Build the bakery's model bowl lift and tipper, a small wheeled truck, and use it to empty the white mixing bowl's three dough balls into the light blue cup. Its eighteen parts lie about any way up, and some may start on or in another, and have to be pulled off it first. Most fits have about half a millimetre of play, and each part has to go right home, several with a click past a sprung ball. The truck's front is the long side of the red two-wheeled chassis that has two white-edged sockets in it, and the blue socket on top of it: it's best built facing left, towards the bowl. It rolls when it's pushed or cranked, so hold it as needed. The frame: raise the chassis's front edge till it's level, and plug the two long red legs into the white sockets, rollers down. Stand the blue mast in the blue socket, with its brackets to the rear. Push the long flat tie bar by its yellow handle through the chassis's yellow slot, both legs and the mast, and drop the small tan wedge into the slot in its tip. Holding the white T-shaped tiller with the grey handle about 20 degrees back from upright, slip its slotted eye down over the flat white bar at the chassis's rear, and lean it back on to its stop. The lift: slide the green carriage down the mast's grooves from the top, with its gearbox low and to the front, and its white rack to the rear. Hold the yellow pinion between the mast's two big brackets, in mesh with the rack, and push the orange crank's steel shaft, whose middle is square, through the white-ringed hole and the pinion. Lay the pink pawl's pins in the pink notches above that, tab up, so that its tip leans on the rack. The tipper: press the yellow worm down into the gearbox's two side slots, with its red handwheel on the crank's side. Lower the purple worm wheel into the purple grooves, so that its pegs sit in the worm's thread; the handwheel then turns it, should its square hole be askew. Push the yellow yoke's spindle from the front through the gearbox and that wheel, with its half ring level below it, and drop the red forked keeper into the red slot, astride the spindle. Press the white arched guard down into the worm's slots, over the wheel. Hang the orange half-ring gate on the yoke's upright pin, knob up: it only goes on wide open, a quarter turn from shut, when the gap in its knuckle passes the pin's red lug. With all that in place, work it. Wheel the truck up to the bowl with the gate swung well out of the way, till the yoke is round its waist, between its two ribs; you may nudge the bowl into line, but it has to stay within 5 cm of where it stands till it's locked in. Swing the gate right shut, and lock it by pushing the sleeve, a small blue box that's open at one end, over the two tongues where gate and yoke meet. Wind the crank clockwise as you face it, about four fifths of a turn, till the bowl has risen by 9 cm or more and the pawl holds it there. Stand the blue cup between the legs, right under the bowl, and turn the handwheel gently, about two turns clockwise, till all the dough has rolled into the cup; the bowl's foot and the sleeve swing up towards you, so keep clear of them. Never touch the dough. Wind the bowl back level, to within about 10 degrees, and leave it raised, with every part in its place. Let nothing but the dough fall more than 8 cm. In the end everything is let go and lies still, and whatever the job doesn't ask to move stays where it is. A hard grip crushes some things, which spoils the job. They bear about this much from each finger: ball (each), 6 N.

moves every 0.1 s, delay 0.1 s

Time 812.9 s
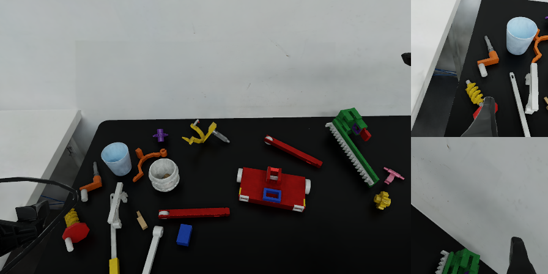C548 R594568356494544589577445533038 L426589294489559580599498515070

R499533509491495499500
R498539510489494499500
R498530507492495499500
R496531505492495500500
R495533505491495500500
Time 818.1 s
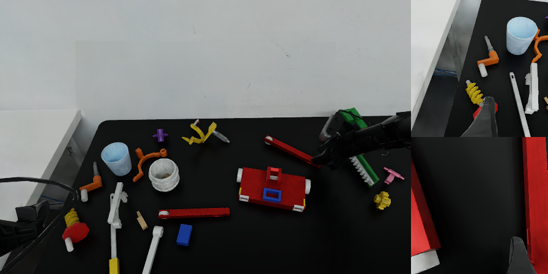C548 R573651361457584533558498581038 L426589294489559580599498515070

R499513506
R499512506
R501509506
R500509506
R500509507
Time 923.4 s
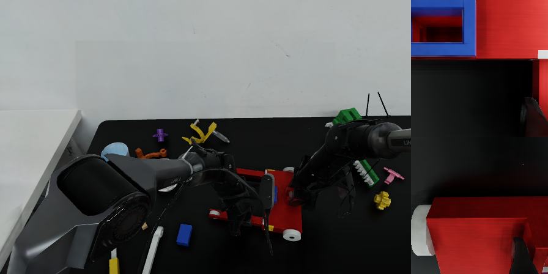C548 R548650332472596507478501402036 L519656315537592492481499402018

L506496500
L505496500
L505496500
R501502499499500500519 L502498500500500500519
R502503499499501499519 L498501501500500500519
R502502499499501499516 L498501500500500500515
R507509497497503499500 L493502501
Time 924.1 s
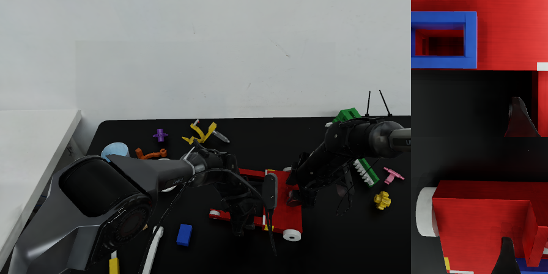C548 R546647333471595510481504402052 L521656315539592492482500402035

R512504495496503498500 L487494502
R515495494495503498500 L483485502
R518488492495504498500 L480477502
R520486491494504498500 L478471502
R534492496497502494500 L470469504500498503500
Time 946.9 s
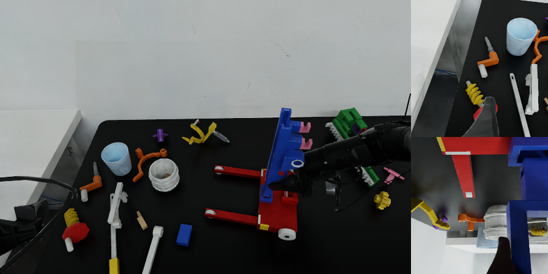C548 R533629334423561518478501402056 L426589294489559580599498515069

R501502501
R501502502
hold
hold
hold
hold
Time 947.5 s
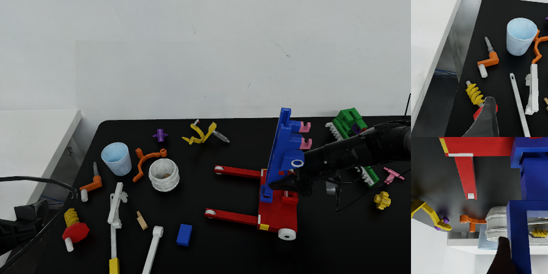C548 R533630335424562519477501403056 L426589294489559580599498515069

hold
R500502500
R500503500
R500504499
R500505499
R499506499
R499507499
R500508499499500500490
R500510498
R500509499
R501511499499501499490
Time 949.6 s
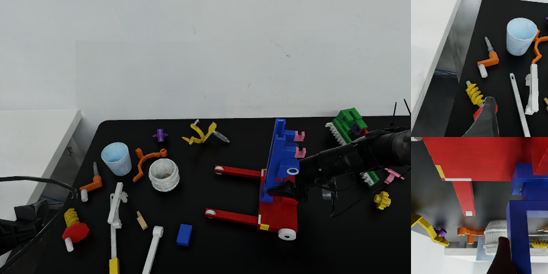C548 R533636335425563517479502402056 L426589294489559580599498515069

R502511498
R502511498
R502512498
R502511498
R503511497
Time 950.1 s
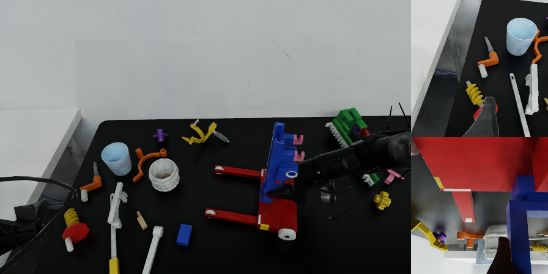C548 R533639335425563517479502402056 L426589294489559580599498515069

R504511497498502499490
R504513496498502498490
R505515496497502498490
R505514496498502498490
R505514496498501498490
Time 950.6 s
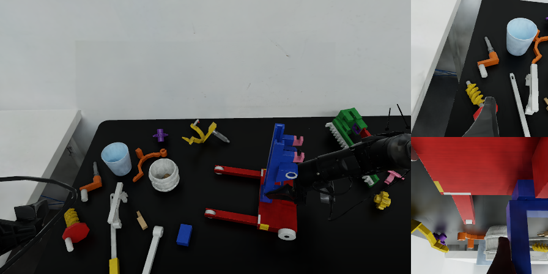C548 R533640335424563518478502402056 L426589294489559580599498515069

R505514496498501498490
R505514496498501497490
R504511496498501498490
R503509497
R502506498499501500490
R501503498
R501504498
R502504498
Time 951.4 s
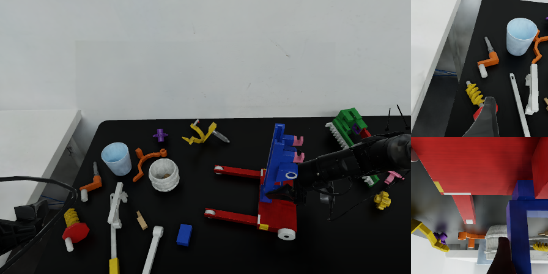C548 R533640335424563518478501403056 L426589294489559580599498515069

R502504498
R502504498
R502504498
R502504498
R502504498
R501504498
R501503498
R501503498
R500501499500500500519 L509512503495503497500
R499498500500500500519 L518524506490507494500
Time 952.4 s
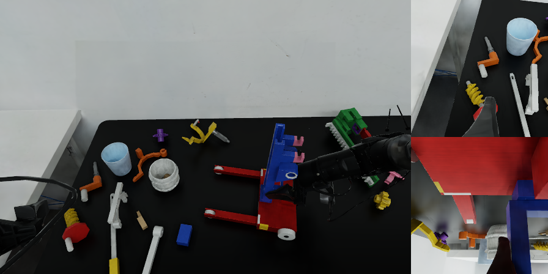C548 R533640335424562519477501403056 L426589294490559580599498515069

R499498500500500500516 L516523506490506495500
R498495501 L517529506487505495469
R497495500 L520533507485505495469
R497494500 L516529506487503496482
R503489499 L514532506487502497500
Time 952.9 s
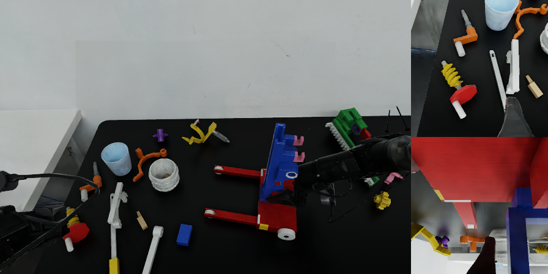C548 R534641335425564519476501403073 L433599296501571571599492507039

R510484498 L514536507486501497500
R511483497 L512533506487501498500
R512480495 L512535504486499499500
R512478494501498502500 L512538503486498499500
R511479494501498502500 L510536502487498499500
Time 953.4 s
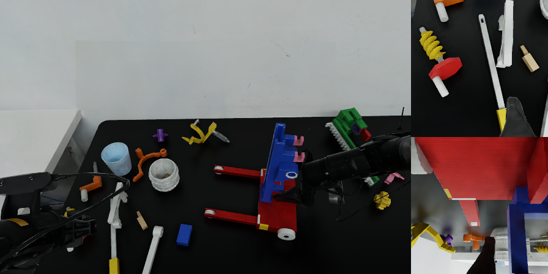C548 R538638334426564520475502403073 L439611298504583556599490508039

R520487493500497505478 L508538498487497500500
R530495490500496507478 L508541496486496501500
R531499490500496508489 L507538495487495501500
R530507489502496511500 L506538491487495501500
R527511490503496513500 L505537488488495501500
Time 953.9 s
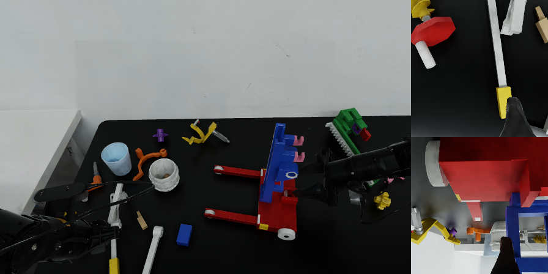C548 R549636332422560520475500403052 L442627296501593538598492516039

R524512491504496513500 L504535487489495501500
R514505495503497510500 L502525491492496501500
R505498498503498507500 L501520491493497501500
R499493501502498504500 L501518490494498502500
R498492502502499503500 L501518489494498502500
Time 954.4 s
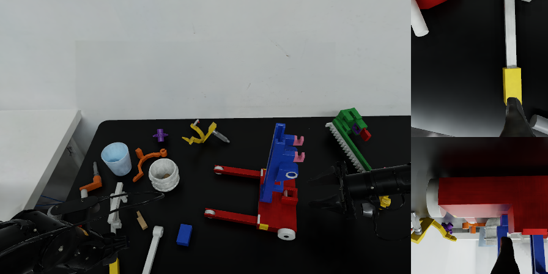C548 R557642329416551519478499403052 L443637293498596526597495523039

R498492502502499503500 L500516490495498502500
R498493502502499503500 L500513492495498501500
R499494502502499502500 L500512492496499501500
R500496502 L500511492496499501500
R500497502 L500511492496498501500
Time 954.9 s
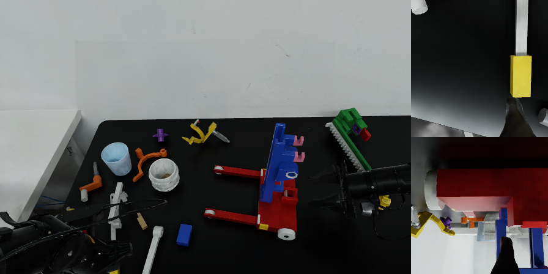C548 R556641329415549519479500402052 L443642290496598521596498527039

L499511492496499501500
L499509494496500501500
L499506495497500501500
L499504497
L500503497
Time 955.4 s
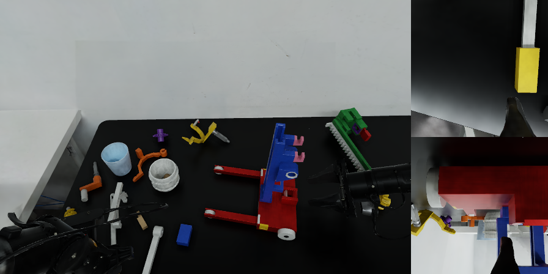C548 R556640329414548519479500402052 L443644288496598518596499529039

L500503497
L500503497
L500503498
L500502498
hold
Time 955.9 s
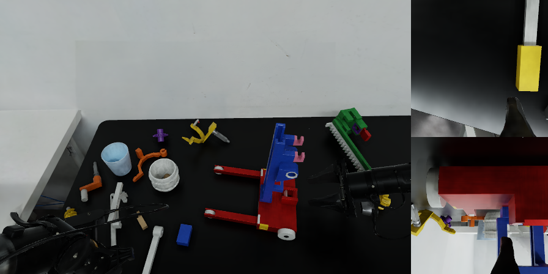C548 R556640329414548519479500402052 L443645288495599516596500529039

hold
hold
L499511503
L499520505
L499523507
L499519507502500499500
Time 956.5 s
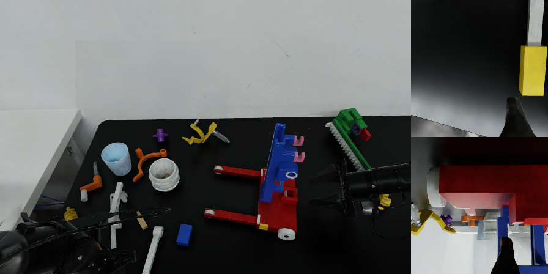C548 R557640329414548519479500402052 L443649288495599515596501528039

L499516506
L499513504
L499511503
L499509503
L498509503
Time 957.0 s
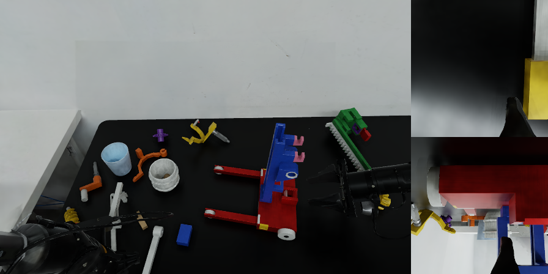C548 R557640329414548519479500402052 L443655290495598517596500527039

L498506502
L498506502
L499507501
L499505501
L499503501
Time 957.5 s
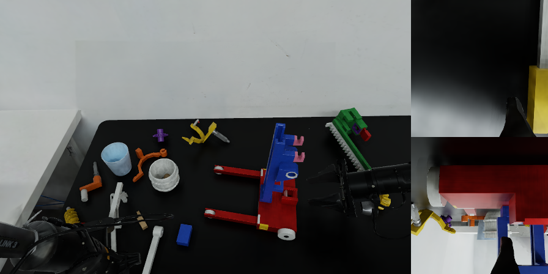C548 R557640329414548519479500402052 L443658290495598517596500527039

hold
hold
hold
hold
L499500500500499500461
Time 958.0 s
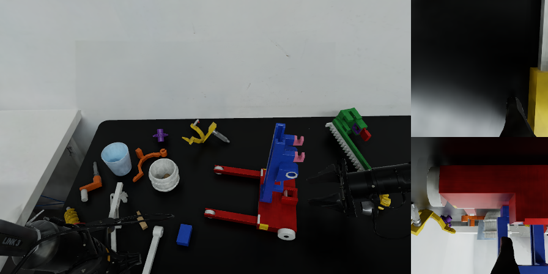C548 R557640329414548519479500402052 L443659290495598517596500527039

L499500500500499500461
L499500500500499500477
L500500500500500500483
L500500500500500500483
L500500500500500500483
L500491499
L500482499
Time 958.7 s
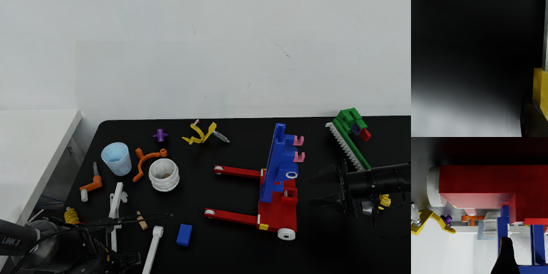C548 R557640329414548519479500402052 L443659291496598517596499528018

L500475499
L499471500
L501478503
L502486506
L502492506
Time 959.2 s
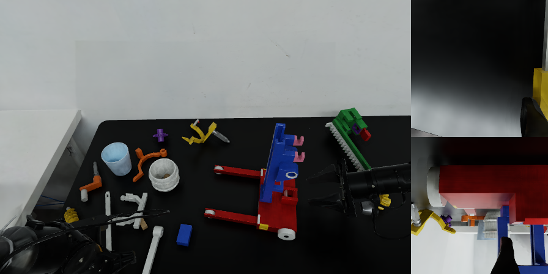C548 R557640329414548519479500402052 L442652288495599515596501528018

L503494507
L503494508
L503494508
L502495507
L501497504
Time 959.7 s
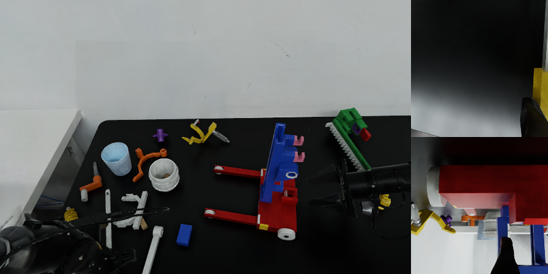C548 R557640329414548519479500402052 L442651290495598517596500528018

L500498501
L500499500
hold
hold
hold
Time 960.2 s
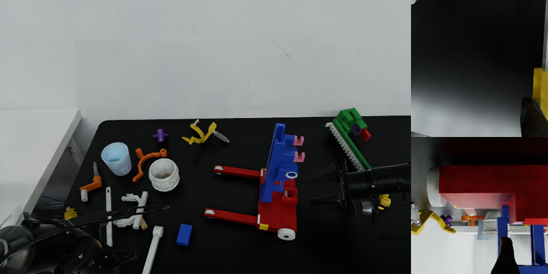C548 R557640329414548519479500402052 L442650290496598517596499528018

hold
R491506502
R484510504
R480513505
R483515503
R486515502
R489513501
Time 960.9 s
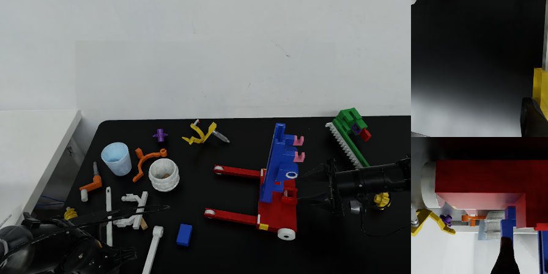C548 R551642331414548519479501402052 L442650290496598517596499528018

R491512501
R492512500
R492512500
R495510500
R495509500
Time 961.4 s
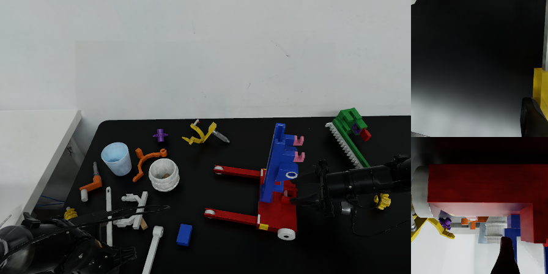C548 R547644332414548520478501402052 L442650290496598517596499528018

R494509500
R496509500
R498508499
R500507499
R500507499
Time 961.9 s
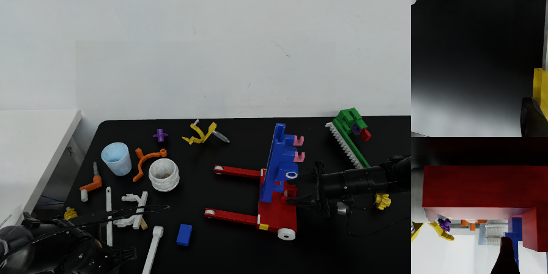C548 R545645333414548520478501402052 L442650290496598517596499528018

R500507499
R500506499
R500505499
R500503499
hold
hold
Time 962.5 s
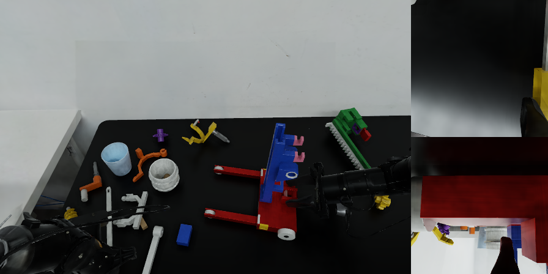C548 R545647332415548519478501402052 L442650290496598517596499528018

hold
hold
R500500500500500501460
R500500500500500501460
R500499500500500501462
R500499500500501500465
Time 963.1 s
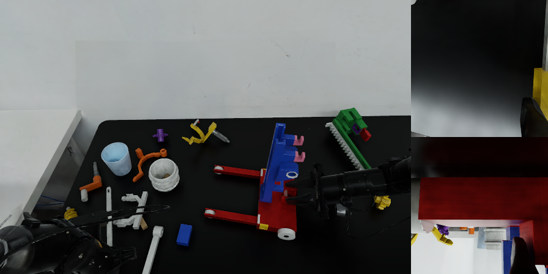C548 R545647332415548519479500402036 L442650290496598517596499528018

R500499500500501500465
R500500500500500500465
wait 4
L513494505502500498490
L526487510505501497490
L535482514507501495490
L538480512507500494490
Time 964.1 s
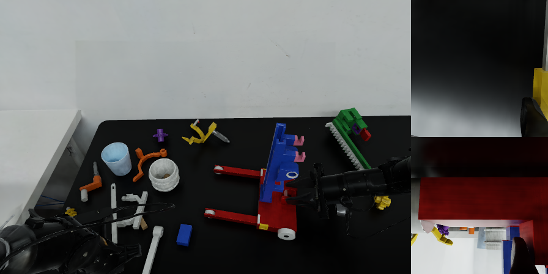C548 R545647332415548519479500402036 L447648292497598520596497527018

L539480509506500494490
L540480506505500494490
L540480503504500494490
L540480501503500494490
L540480499503500494490
